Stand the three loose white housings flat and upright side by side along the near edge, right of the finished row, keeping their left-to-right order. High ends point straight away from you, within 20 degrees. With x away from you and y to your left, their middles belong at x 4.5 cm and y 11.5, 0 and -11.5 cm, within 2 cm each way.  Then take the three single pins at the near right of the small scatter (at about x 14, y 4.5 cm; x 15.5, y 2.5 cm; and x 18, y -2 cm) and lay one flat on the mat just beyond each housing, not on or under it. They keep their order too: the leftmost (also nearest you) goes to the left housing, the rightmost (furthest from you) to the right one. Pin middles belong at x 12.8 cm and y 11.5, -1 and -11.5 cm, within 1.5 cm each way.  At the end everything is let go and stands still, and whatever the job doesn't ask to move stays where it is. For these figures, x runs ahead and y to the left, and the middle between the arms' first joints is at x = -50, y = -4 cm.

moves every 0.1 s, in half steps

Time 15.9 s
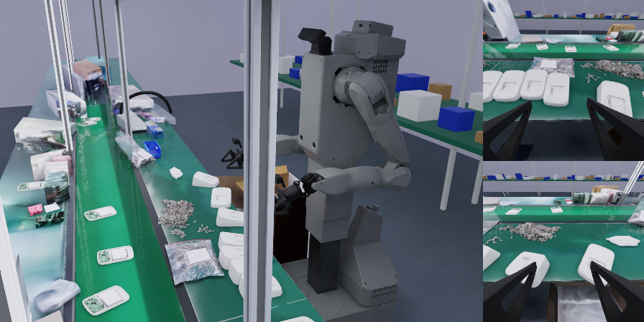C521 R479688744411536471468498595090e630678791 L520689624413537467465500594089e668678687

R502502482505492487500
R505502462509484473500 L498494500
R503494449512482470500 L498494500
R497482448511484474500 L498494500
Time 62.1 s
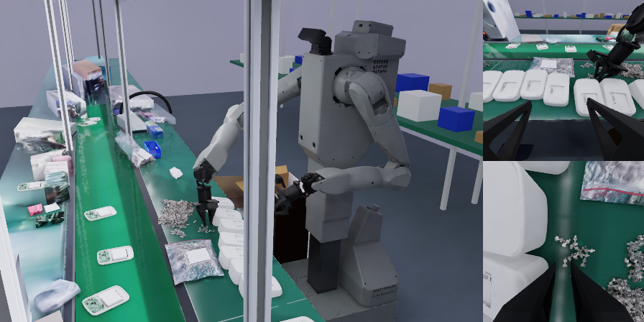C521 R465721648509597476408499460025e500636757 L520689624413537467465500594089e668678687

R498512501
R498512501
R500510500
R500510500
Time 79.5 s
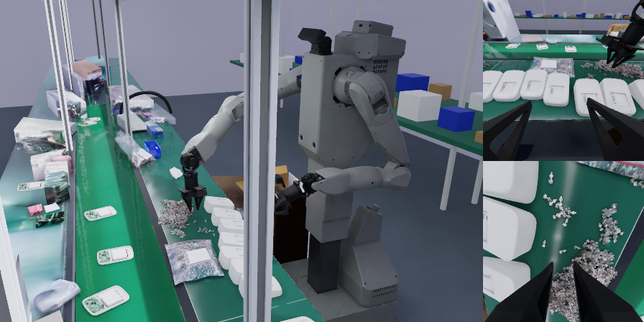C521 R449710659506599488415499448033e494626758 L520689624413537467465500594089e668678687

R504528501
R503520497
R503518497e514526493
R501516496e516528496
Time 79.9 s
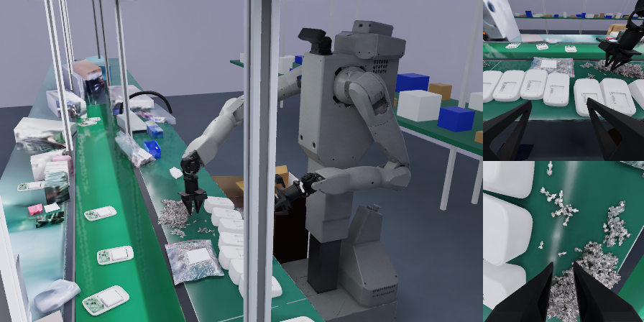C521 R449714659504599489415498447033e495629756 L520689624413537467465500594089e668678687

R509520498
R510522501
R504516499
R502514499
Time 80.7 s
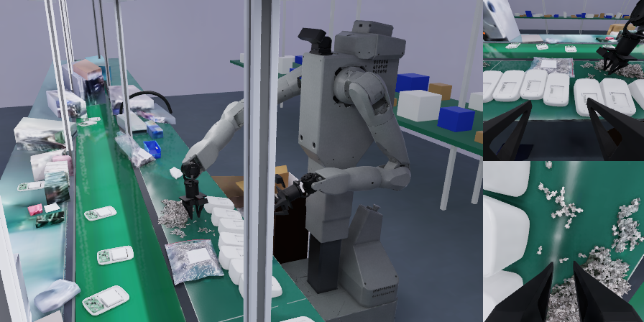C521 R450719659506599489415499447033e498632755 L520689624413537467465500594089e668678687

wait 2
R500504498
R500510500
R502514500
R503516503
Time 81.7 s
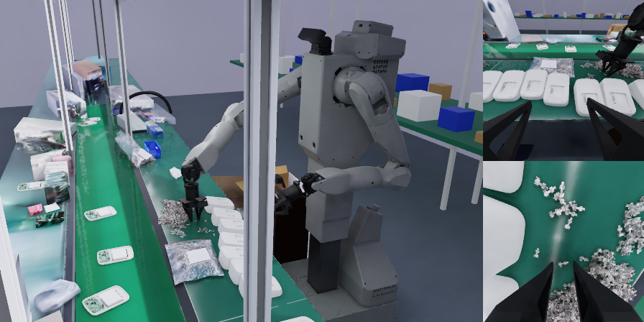C521 R450722659506599489415499447033e499633754 L520689624413537467465500594089e668678687

R502512500
R502512500
R502512500e509514498
R500500500
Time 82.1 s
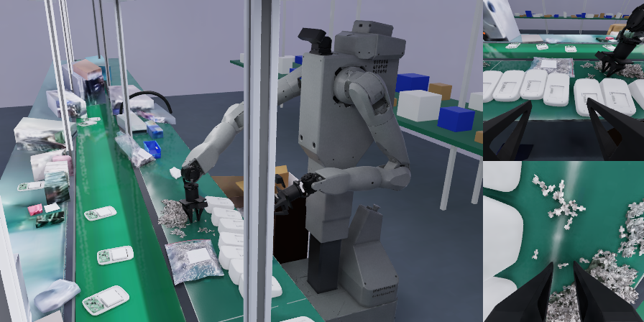C521 R450723659506599489415500447034e499634753 L520689624413537467465500594089e668678687

R500500500
hold
hold
R500500500500500500495
R500500500500500500495
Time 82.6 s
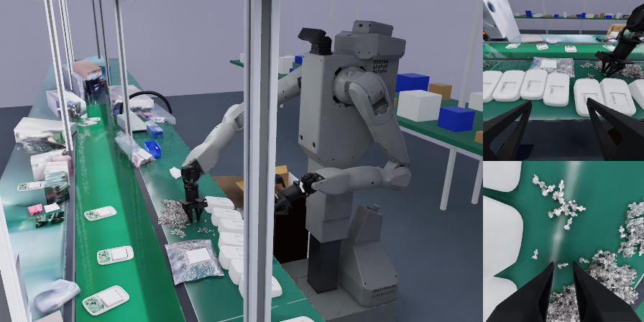C521 R450723659506599489415500447030e500635753 L520689624413537467465500594089e668678687

R500500500500500500490
R500500500500500500490
R500500500500500500490
R500500500500500500491
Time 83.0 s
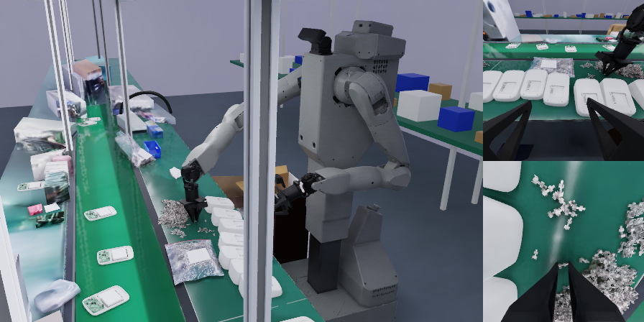C521 R450723659506599489415499447016e500635753 L520689624413537467465500594089e668678687

R500500500500500500492
R500500500500500500493
R500500500500500500495
R500500500500500500495
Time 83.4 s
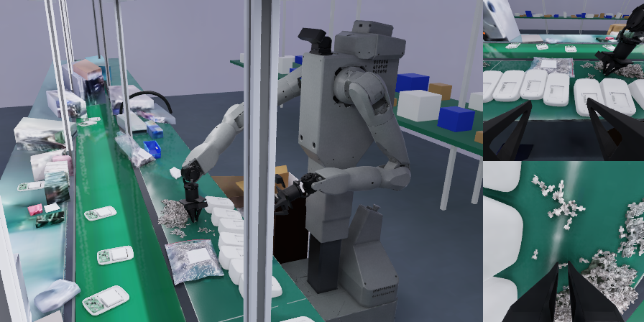C521 R450723659506599489415499447015e500635753 L520689624413537467465500594089e668678687

R500500500500500500505
hold
R492484498
R487470495
R489474495
R490482498
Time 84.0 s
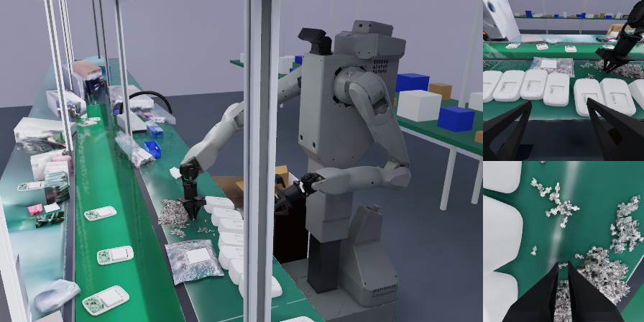C521 R448720659506599489416499446016e499633753 L520689624413537467465500594089e668678687

R498494500
hold
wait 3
R497494503
R494488507
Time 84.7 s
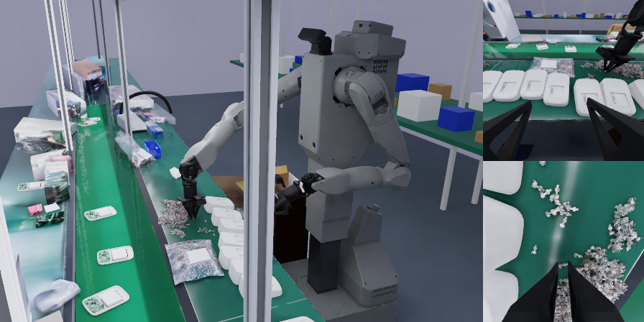C521 R448719658506599489416499446016e498633753 L520689624413537467465500594089e668678687

R494484525501504496500
R494480542503510495500
R491486568506514493500
R496494581506512493500
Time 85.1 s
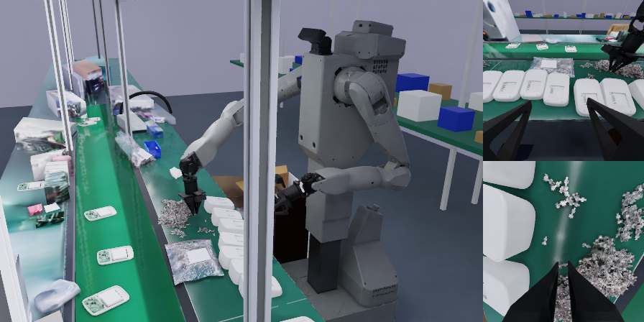C521 R449716666510599491414504450016e497632760 L520689624413537467465500594089e668678687

R503500585504512493500
R502500556503508495500
R507510547503508495500
R510514544503508495500
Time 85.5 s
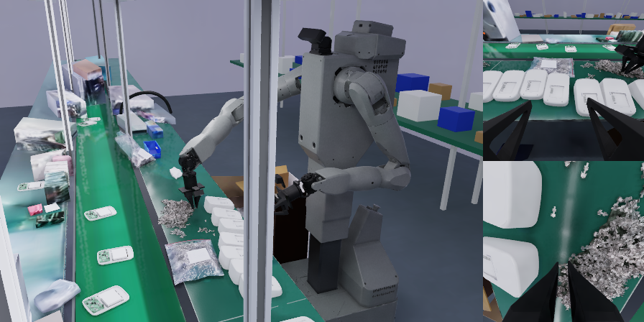C521 R449716678512599493411508456016e495632771 L520689624413537467465500594089e668678687

R517514537502506492500
R512514536501506494500
R506510533501506496500
R500508525503506497500
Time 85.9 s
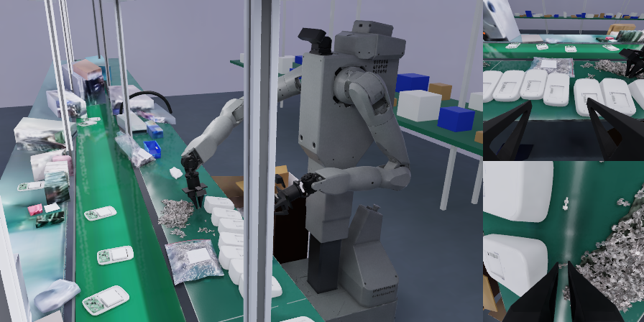C521 R452718683516599494410512458016e496633775 L520689624413537467465500594089e668678687

R502510515
R506510510
R508514510
R507516506
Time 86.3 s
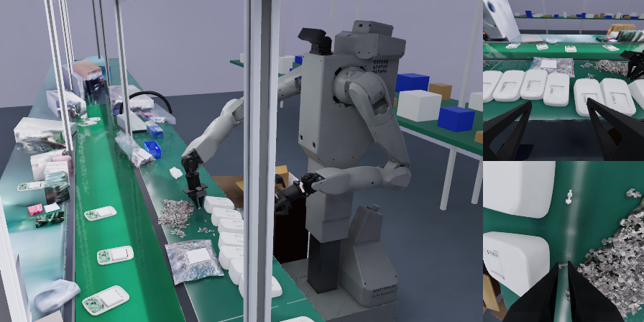C521 R453720685517598494410513459016e496633776 L520689624413537467465500594089e668678687

R503518503
R501516502
R500512500
R500506500
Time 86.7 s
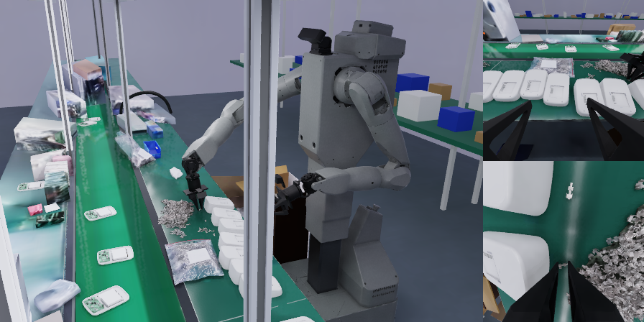C521 R453722686517598495409513460016e497634777 L520689624413537467465500594089e668678687

hold
Re505510503
Re505510503
R501506502
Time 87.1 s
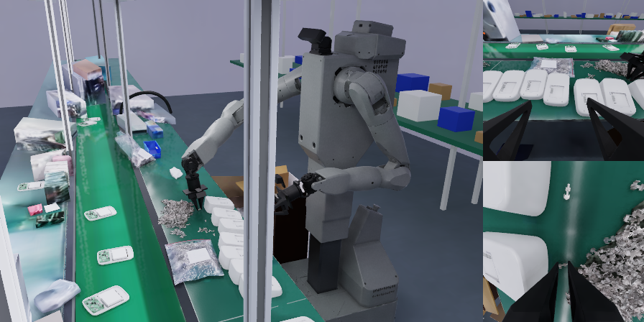C521 R452722686517598494409513461016e497635777 L520689624413537467465500594089e668678687

R503504503
hold
hold
hold
hold
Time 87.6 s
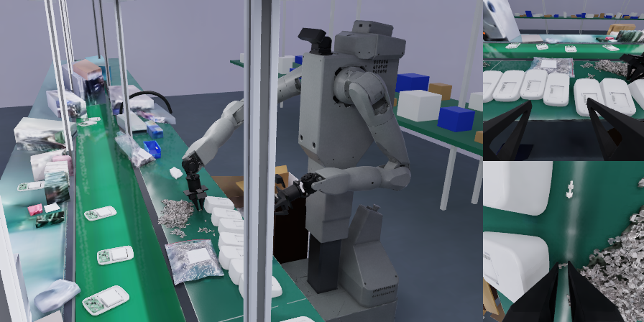C521 R453722686517598494409513460016e498635777 L520689624413537467465500594089e668678687

hold
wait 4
R500500500500500500514
R500500500500500500511
R500500500500500500506
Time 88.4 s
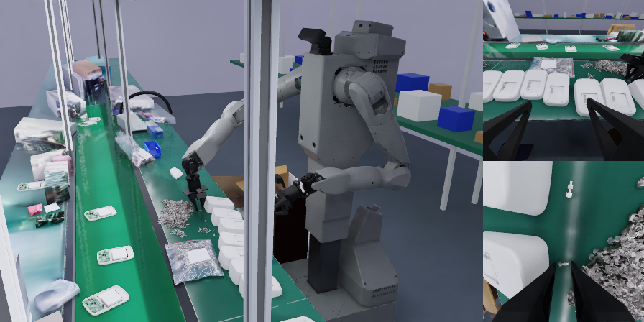C521 R453722686517598494409513460026e498635777 L520689624413537467465500594089e668678687

hold
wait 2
R484466506489500501505
R470432511479502503505
R466416537473504501513
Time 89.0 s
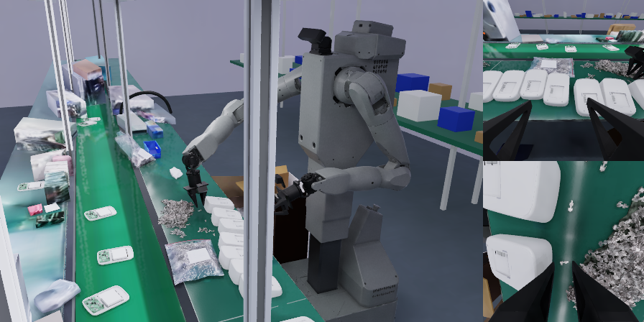C521 R452714684517597485410509458032e497634782 L520689624413537467465500594089e668678687

R467446547485504502511
R474450563485504502506
R481442565479502503500
R497452543481500501500
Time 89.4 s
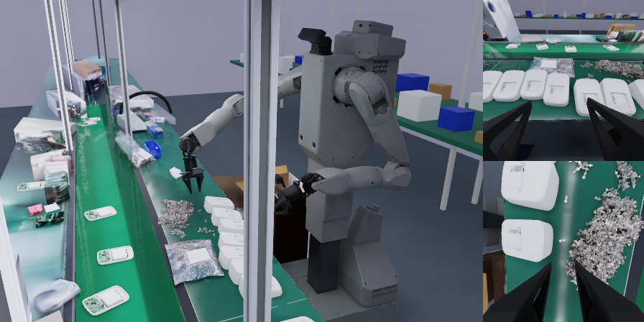C521 R448702694515595471409502458040e498631798 L520689624413537467465500594089e668678687

R487450559481504501500
R489470543487504501500
R501492527
R498504510
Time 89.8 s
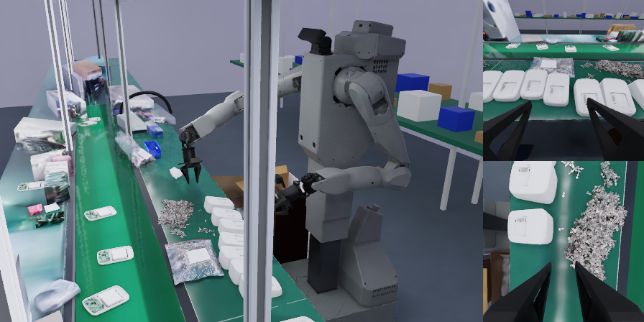C521 R444696703513593465408499462040e500629808 L520689624413537467465500594089e668678687

R506504493
R506502493
R503502495
hold
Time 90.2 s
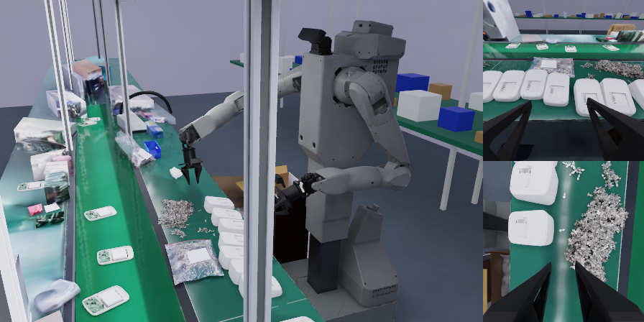C521 R445697702514593465408499461040e500629807 L520689624413537467465500594089e668678687

hold
hold
hold
hold
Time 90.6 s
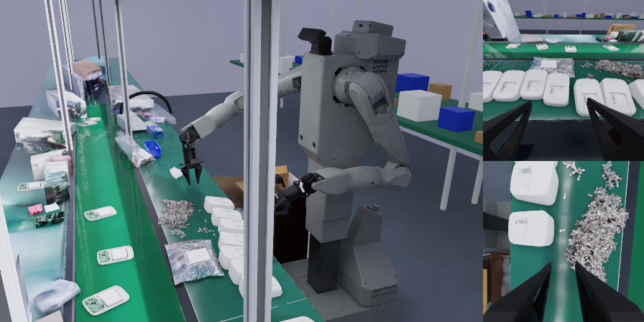C521 R445697702514593465408499461040e500629807 L520689624413537467465500594089e668678687

hold
hold
hold
hold
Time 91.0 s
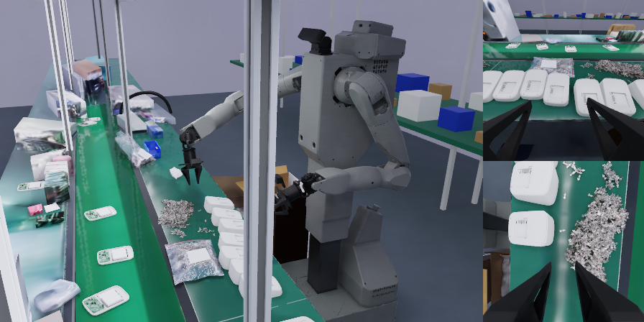C521 R445697702514593465408499461040e500629807 L520689624413537467465500594089e668678687

hold
hold
hold
hold
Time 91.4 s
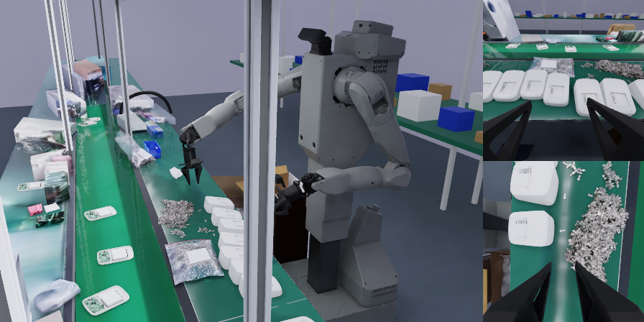C521 R445697701514593465408499461040e500629807 L520689624413537467465500594089e668678687

done
